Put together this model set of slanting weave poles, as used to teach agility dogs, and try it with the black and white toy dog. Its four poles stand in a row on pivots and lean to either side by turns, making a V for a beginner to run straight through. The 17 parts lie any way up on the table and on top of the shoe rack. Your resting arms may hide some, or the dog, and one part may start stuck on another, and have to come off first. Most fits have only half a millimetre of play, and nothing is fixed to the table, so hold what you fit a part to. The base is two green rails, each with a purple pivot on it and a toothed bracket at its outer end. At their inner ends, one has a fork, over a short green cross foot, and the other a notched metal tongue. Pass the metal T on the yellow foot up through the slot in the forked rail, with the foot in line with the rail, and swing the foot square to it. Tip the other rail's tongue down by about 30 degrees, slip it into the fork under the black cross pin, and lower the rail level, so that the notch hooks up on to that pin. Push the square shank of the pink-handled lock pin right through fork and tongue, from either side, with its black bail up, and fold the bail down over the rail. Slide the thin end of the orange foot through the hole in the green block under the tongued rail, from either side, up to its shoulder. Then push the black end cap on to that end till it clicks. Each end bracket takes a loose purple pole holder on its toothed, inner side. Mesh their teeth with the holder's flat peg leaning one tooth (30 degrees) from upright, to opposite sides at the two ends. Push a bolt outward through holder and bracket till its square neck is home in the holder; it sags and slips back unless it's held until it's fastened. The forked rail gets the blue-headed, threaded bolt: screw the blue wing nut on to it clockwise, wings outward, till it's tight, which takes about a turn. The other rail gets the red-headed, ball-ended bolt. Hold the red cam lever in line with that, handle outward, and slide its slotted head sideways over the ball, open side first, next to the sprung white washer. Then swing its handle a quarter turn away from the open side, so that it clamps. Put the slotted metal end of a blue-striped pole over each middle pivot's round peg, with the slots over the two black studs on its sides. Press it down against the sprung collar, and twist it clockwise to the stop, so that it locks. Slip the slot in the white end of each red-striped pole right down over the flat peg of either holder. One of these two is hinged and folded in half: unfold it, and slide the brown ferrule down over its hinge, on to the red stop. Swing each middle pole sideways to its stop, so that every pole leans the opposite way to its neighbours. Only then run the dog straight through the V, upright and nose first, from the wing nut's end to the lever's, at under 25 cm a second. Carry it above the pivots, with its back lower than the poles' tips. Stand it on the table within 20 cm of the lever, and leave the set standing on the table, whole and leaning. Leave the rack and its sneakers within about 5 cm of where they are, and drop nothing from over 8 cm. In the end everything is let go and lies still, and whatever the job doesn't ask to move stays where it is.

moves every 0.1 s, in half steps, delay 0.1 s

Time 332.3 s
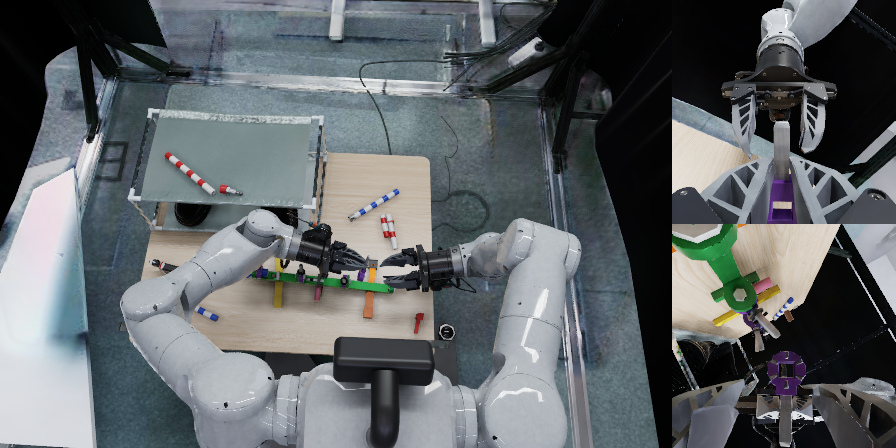C568 R524790335403522492496450414051e583702315 L517786337595525480495449414009e413728295

Re513504495 L498500505
R499498506
hold
hold
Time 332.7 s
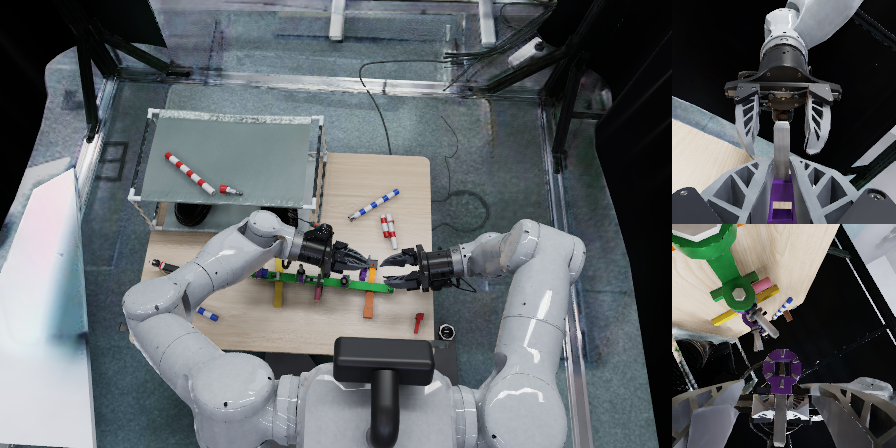C568 R524790335403522492496450413051e584702315 L517786337595525481496449414009e414729295

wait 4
R484504497
R469508497
R461506494
R466506494e503508497
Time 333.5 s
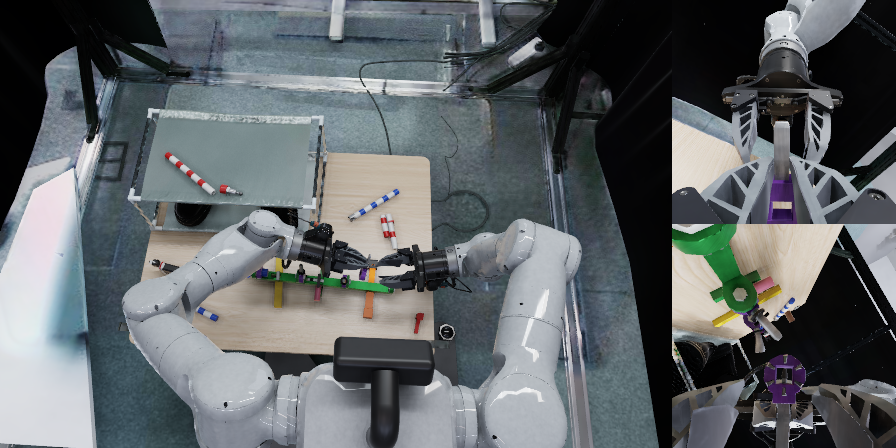C568 R520791335403523492496450413051e583703315 L517786337595525481496450414009e414729295

R474504495497500501500e511508496
R480500500
R483502499
R482504496
